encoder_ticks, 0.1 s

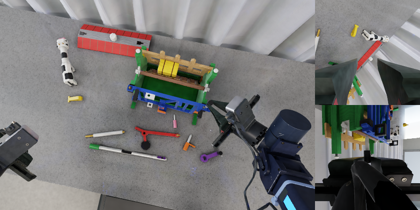R joints -3 114 58 17 -54 -33, 453 -141 219, 51 78 -37, -84 55 0, 13. L joints 11 60 37 -26 0 57, 290 315 258, 64 13 -75, 51 66 55, 33. Camera 311 -16 768, 21 3 -98, 18 -98 1
2009,3340,2706,2240,1435,1675,13,2177,2732,2469,1756,2045,2697,33

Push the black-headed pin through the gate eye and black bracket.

2011,3345,2704,2248,1437,1677,0,2177,2732,2469,1756,2045,2697,34
